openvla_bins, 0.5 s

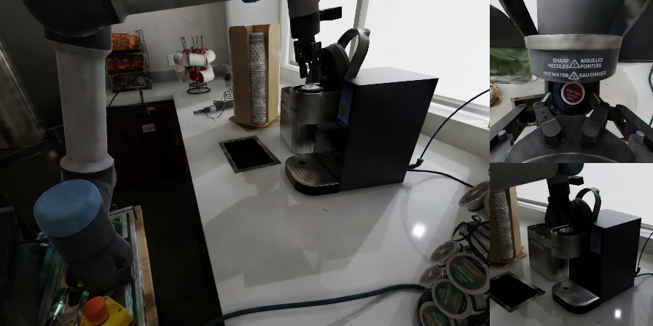R 186 -252 691, 22 83 51, 16 49 -86, 70. Camera 469, -5 -86 -50

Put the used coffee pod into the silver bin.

130 131 129 128 128 128 210
